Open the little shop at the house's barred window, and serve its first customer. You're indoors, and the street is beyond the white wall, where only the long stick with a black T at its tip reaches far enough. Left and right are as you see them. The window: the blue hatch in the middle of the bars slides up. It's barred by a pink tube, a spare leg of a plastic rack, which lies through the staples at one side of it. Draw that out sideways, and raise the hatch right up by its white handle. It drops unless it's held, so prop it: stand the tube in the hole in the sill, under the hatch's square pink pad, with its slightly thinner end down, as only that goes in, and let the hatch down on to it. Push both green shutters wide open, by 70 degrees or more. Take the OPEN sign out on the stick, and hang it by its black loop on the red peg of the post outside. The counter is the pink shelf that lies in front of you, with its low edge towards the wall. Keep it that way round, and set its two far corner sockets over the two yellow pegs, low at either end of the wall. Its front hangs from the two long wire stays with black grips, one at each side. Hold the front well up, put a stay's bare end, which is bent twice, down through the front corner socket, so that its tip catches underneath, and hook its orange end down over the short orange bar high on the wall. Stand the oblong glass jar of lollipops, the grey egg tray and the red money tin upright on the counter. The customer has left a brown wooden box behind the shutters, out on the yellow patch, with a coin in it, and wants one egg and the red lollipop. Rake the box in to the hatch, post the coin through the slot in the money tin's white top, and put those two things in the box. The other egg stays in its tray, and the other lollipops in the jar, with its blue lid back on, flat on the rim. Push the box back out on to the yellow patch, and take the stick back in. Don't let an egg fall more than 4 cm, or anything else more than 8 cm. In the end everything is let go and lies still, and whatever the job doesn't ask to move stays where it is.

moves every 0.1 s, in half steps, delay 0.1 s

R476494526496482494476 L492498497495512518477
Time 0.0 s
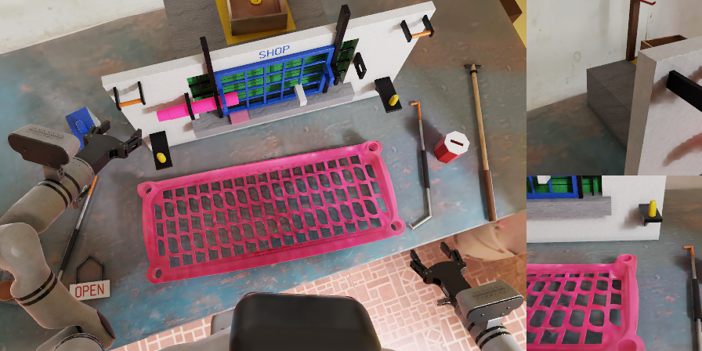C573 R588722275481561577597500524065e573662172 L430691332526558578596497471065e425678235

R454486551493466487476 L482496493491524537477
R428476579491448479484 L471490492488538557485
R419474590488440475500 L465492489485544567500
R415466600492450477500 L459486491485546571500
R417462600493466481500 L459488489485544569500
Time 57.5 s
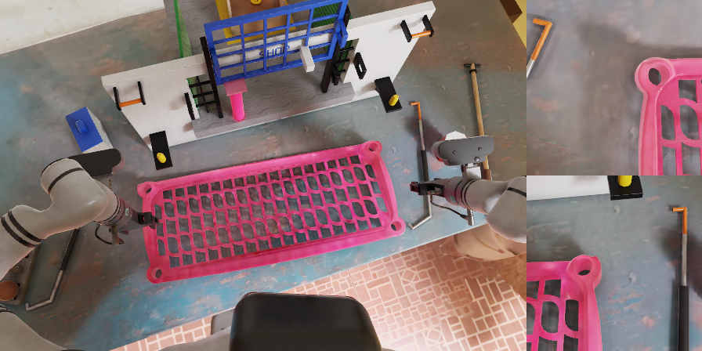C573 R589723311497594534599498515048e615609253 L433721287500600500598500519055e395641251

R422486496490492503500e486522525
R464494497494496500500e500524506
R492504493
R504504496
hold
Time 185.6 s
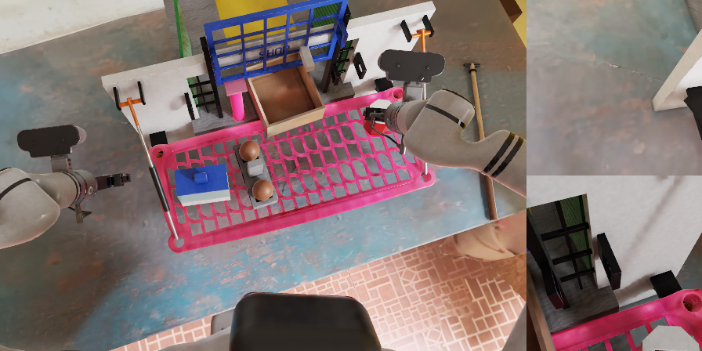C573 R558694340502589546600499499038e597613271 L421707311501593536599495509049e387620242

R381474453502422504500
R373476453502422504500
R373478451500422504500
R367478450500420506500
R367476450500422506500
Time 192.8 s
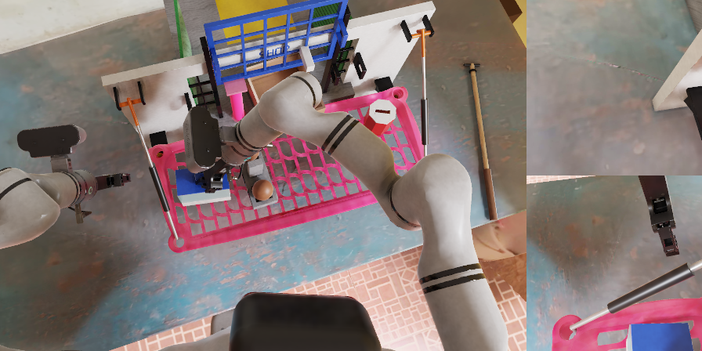C573 R468697308449586491486502599014e549626280 L421707311501593536599495509049e387619242

R502476500 L530456470494538506480
R529462510500506494490 L541430457489556509487
R555454520501512490490 L550418449489566513500
R590458537503516486490 L554412448489570513500
R611466544501520482490 L552416448487570513500
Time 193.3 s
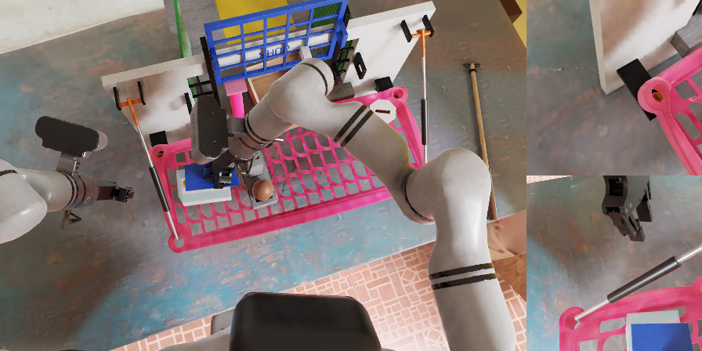C573 R475690309453588492491504600014e554622281 L431693301509596526593501464030e388608242

R621476545501524480490 L553422458487570511500
R619482543501524480490 L557430466489570509500
R621496539501526480490 L561450486492572505500e529516570
R622506537501528480490 L564470505492574503500e540534585
R622518531501528480490 L561510541494566500500
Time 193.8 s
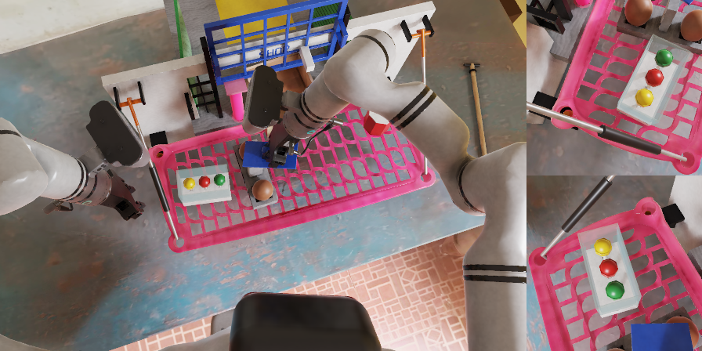C573 R504687318468595500513505599014e568616281 L444677293511599509552502415030e394604253

R622524529501530480490 L555542570496558496500
R620528527501530480490 L542546563496540494500
R620530529501530480490 L533534544496526496500
R593524521501522484490 L517518521498512498500
R569518515503516488490 L506506504
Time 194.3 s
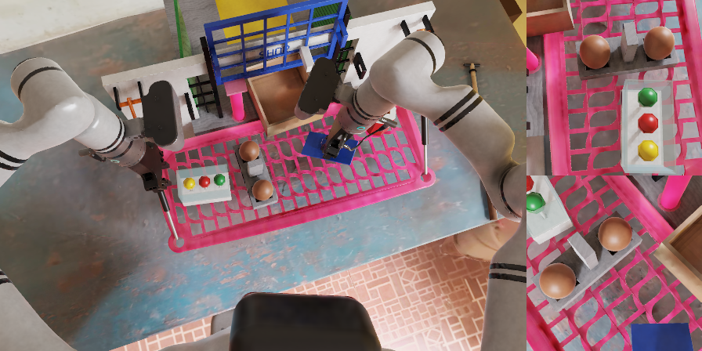C573 R534693324485599505538501592014e579616279 L455684306516599501516499401030e404614269

R531506510502508494490
R514500507
R500498504
R500498504
R500498504
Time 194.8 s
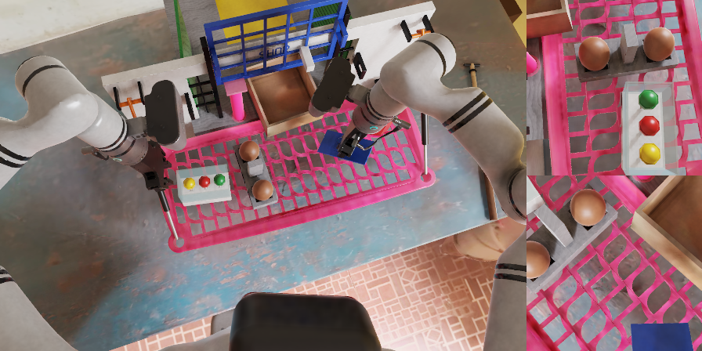C573 R540695325489599507543499590014e581617279 L455685306516599501515498401030e405615270

R500498504
R500498504
R500498504
R500498504
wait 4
L522514504500502498500
L542526505500502494500
L566542507501502490500
L576550508501502490500
L558552502501502492500
L534548500
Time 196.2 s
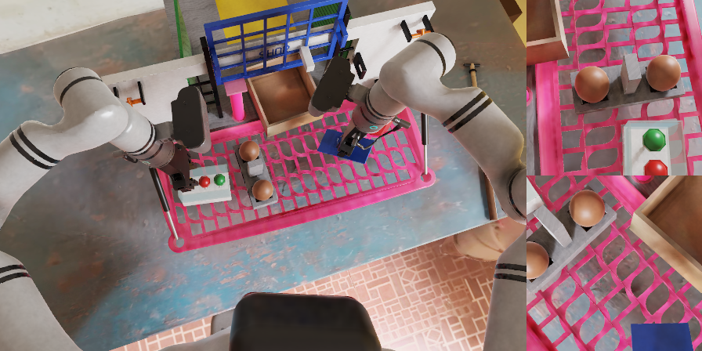C573 R540695325489599507543498590014e581617279 L467693308523597502514498401030e409621273

L510542499
L504536498
L500530498
L500528498e502526498
L500520498e502524498
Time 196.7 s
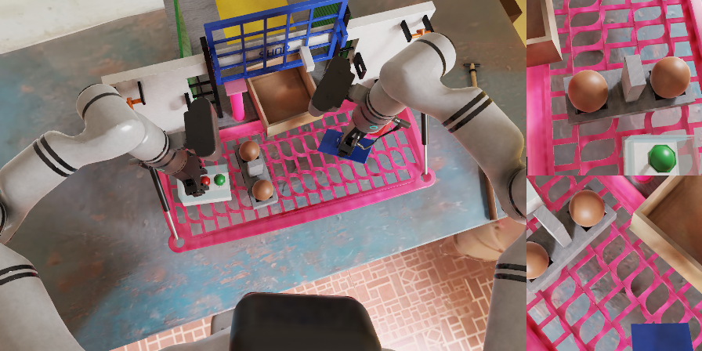C573 R540695325489599507543498590014e581617279 L470701308524597502514499401030e410626273

L502516498
L500508498
L500504500
hold
hold
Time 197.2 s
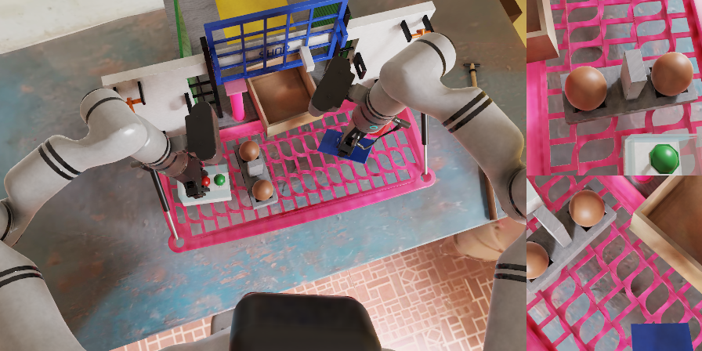C573 R540695325489599507543498590014e581617279 L470704307524597502514498401030e410629273

L502502500500500500470
L502502500500500500470
L502502498500500500479
L502502498500500500479
L502502498500500500479
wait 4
L502490498
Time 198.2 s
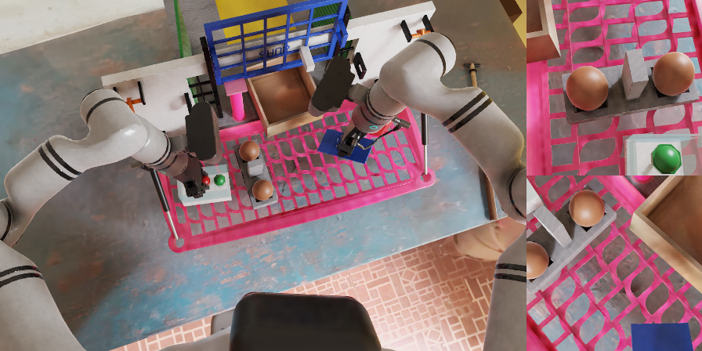C573 R540695325489599507543498590014e581617279 L470704308524597502514499401022e410629273

L502478500
L502450500
L500430504
L498410504
L498398506
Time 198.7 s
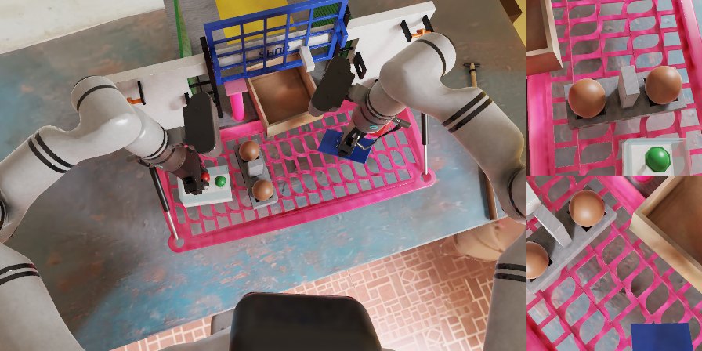C573 R540695325489599507543498590014e581617279 L470694307524597501514498401022e411624274

L515416519515518509490
L530438530531536520490
L546464535542552529490
L553482542550558532490e566486531
L559490544552562532490e566496527
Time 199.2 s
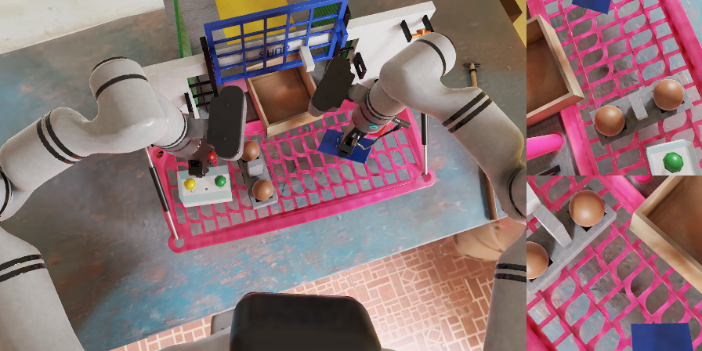C573 R540695325489599507543498590014e581617279 L477678314512597519485521403022e420613279

L559490542550562534490
L563494547550560534490
L567500549550560534490
L564510551544556533490
L567516549540552533490
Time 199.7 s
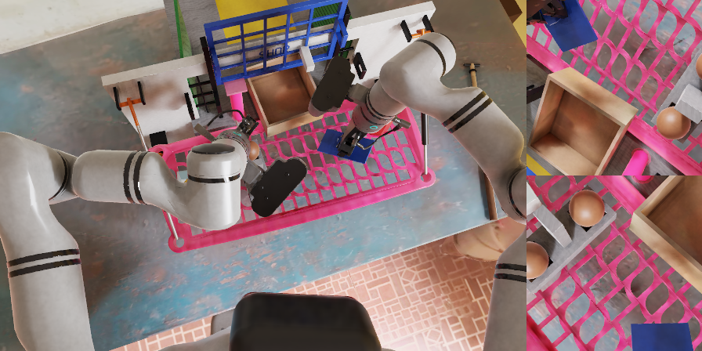C573 R540695325489599507543498590014e581617279 L491678326504583556431543441022e436613284

L568530555536550535490
L574544558533548537490
L573556565532542534490
L575564566528542534490
L556558560518526521490
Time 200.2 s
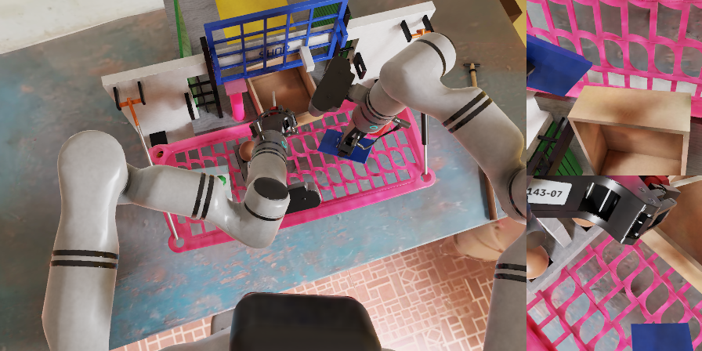C573 R540695325489599507543498590014e581617279 L508689341508565576404526488022e451620286

L538552551509512509490
L524552552504504504490
L518554553
L518554551
L518554549
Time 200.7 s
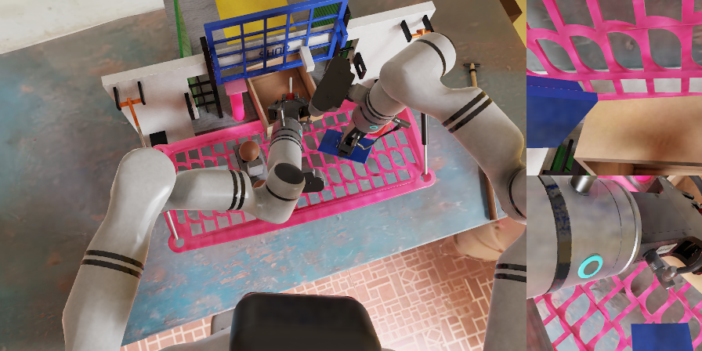C573 R540695325489599507543498590014e581617279 L515701355510560579402519498022e459629284

L515540535
L513528521
L507516511e509522491
L503510508e502518494
L500506506
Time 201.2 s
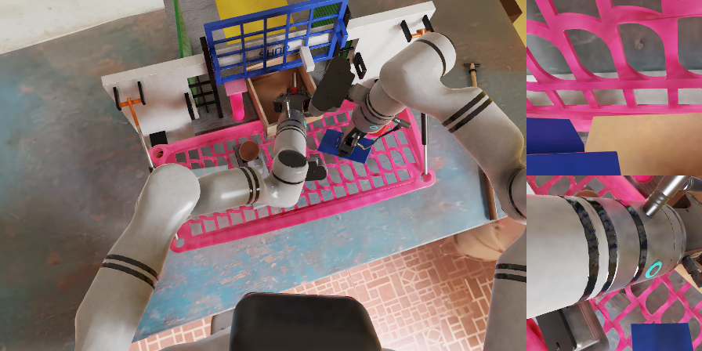C573 R540695325489599507543498590014e581617279 L518710363510560579402519499022e466637281

hold
hold
L500496502
L500496502
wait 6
L498500502500500500514
L498500502500500500511
L500500502500500500509
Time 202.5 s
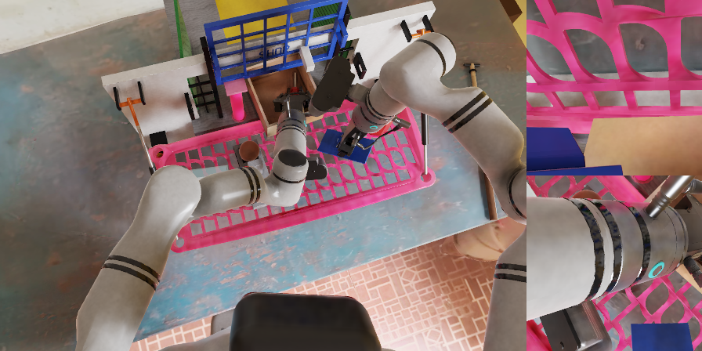C573 R540695325489599507543498590014e581617279 L518711364510560579402519498027e466638280

hold
hold
hold
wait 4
L495484482
L489466463
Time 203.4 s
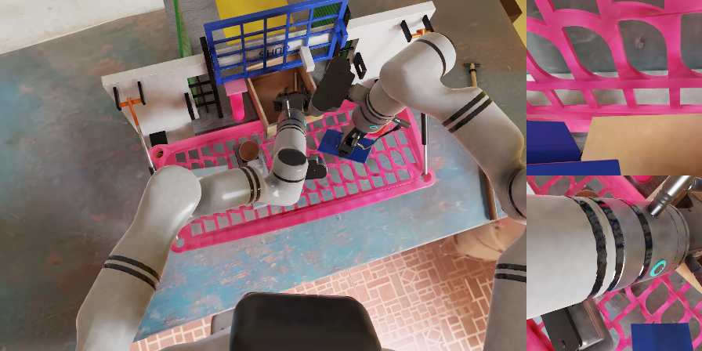C573 R540695325489599507543498590014e581617279 L519711363511561579402519499032e465637281

L475444454
L468432450
L468428444502496500500
L468430444
L447436450491474481500
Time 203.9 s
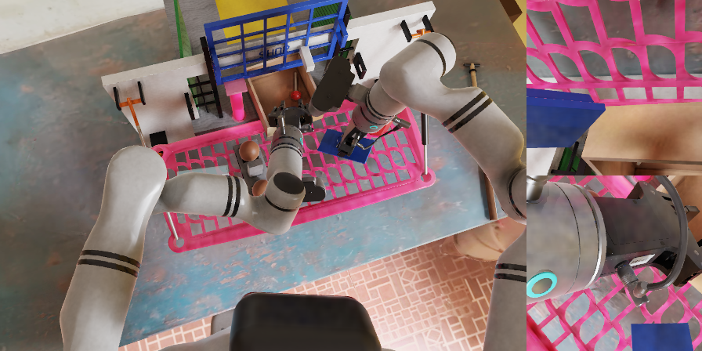C573 R540695325489599507543498590014e581617279 L515697348511561578402519498032e456629285

L425444456481450464500
L410454463475438458500
L410462463473436456500
L408464465473434456500
L408464465471434456500e436474495
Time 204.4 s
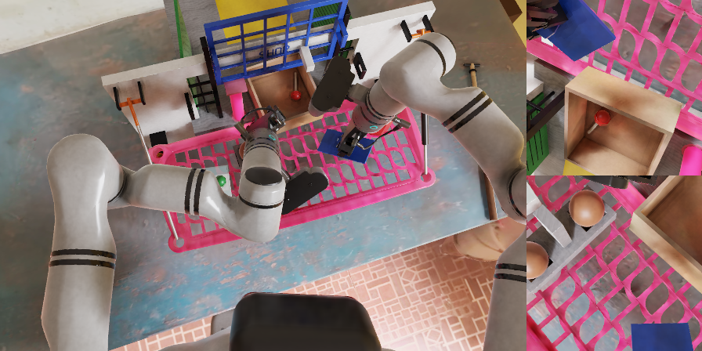C573 R540695325489599507543498590014e581617279 L498685336501574567426545451032e445623286

L410464465471434456500e428472491
L410462465473432456500
R466492494497494508490 L410464463473432456500
R433482487497488518490 L408464463471434456500
R391474476494480528490 L408464463471434454500
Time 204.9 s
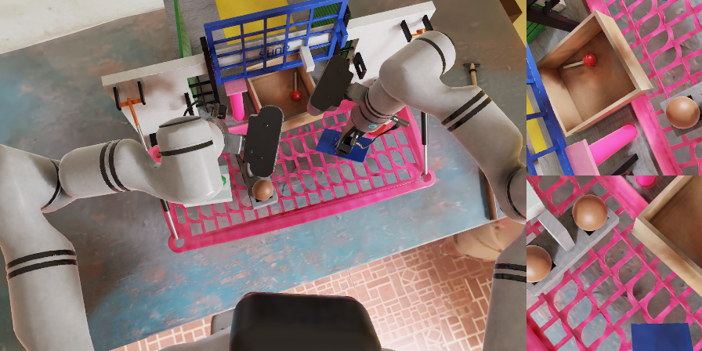C573 R537694325486599506541500591014e580617279 L478675326502589546489546412032e427619282

R376470473492478531490 L409466461471434454500
R366472468492476531490 L409468461471434456500
R366478466494474530490 L409466461471432456500
R370488464498474526490 L428474469476448466500
R374496465500474522490 L444484476484464477500
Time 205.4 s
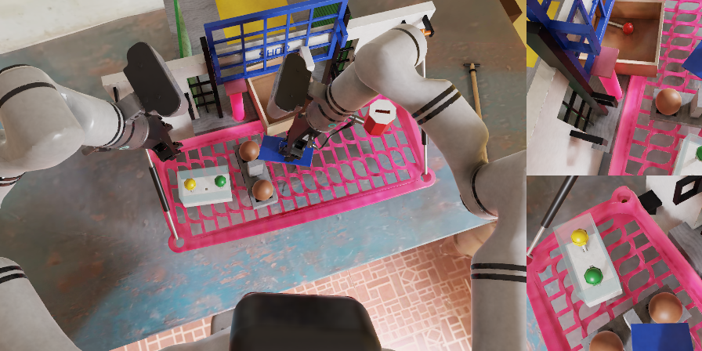C573 R506687319462592497520511597014e570620281 L459666317520594529553514417032e407619271

R382508463505472516490 L471494488491480489500e472490472
R384516462507472515490 L484500495496492498500e485488485
R389524460509472511490
R392528462511474509490
R416524470510478507490
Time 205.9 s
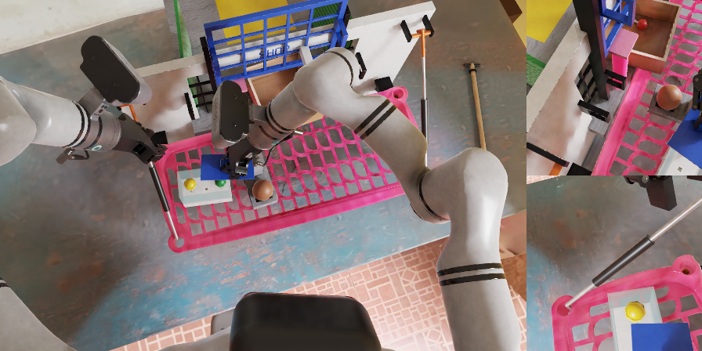C573 R478690311451587492495506600014e556624281 L454665314524594526564505423032e401618266

R441518478508486505490
R471510490504494502490
R488502493
hold
hold
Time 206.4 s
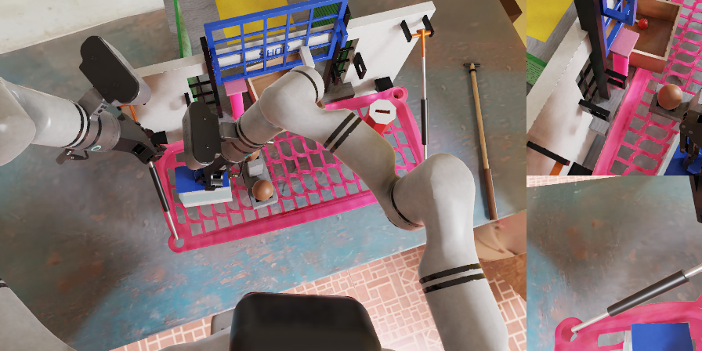C573 R468693308449586492486501599014e549627280 L453665314524594526564505423032e401618266

hold
R500504496
R502506496
R504510498
R506512498
R504512498
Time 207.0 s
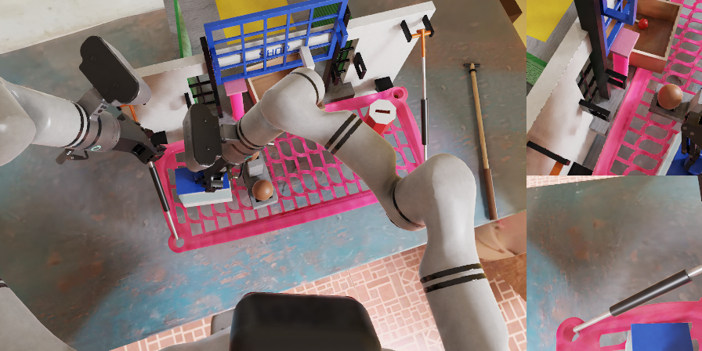C573 R468694307449586491486501599014e550628280 L453665314524594526564505423032e401618266

R502512498
R502512500
R502512498
R502512500
R502512500
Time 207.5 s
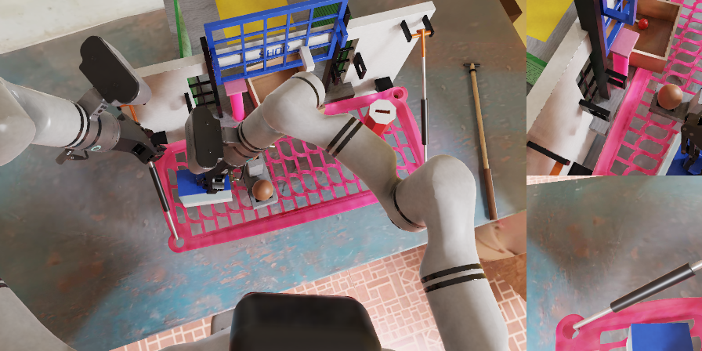C573 R468696307449586491486501599014e550629280 L453665314524594526564505423032e401618266

R502514500
R502512500
R502508500
R500500500
hold
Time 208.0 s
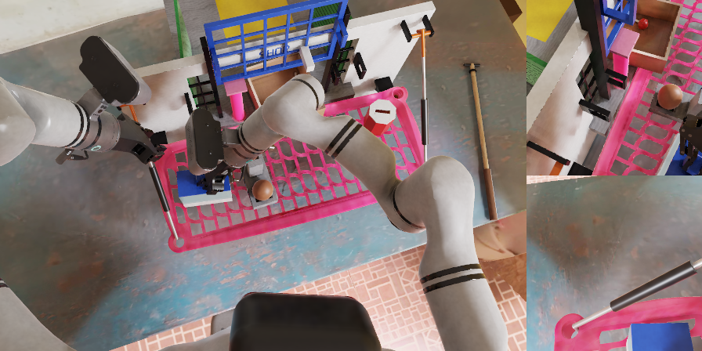C573 R468697307449585492486501599014e550630280 L453665314524594526564505423032e401618266

hold
hold
hold
hold
R500502500500500500521
R500500500500500500521
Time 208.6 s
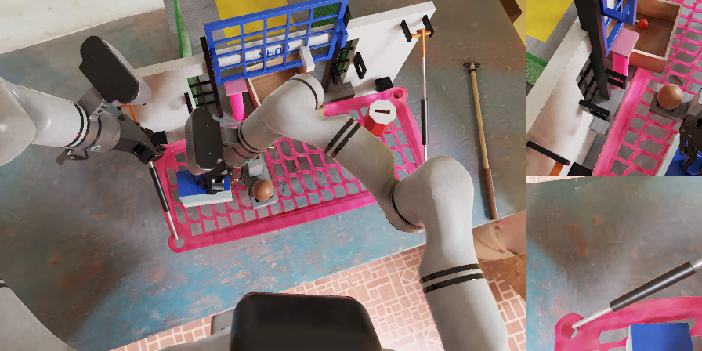C573 R468697307449586491486501599015e550629280 L453665314524594526564505423032e401618266

R500500500500500500518
hold
hold
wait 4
R504496500
R504488500
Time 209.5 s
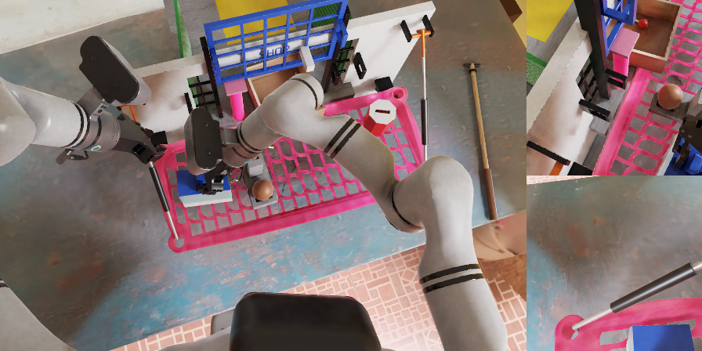C573 R468697307449585491486501599034e550629280 L453665314524594526564505423032e401618266

R518460499502494500500
R528434496506488498500
R526442476521464491500
R517466455533442484500
R518482449538432481500
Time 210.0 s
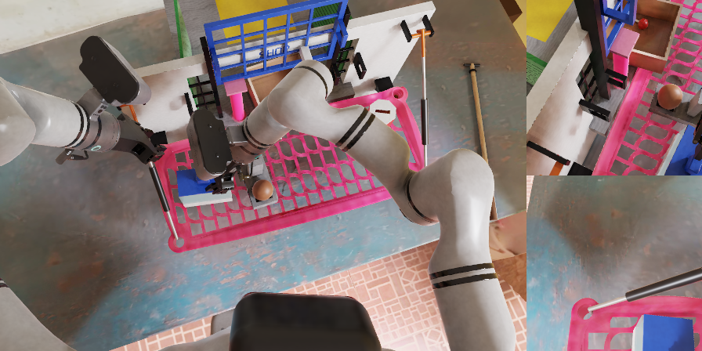C573 R473688303455589491468493594034e553624281 L453665314524594526564505423032e401618266

R519482455538432481500
R525486466538434481500
R530492472538434479500
R539498489538436479500
R540502501538436479500
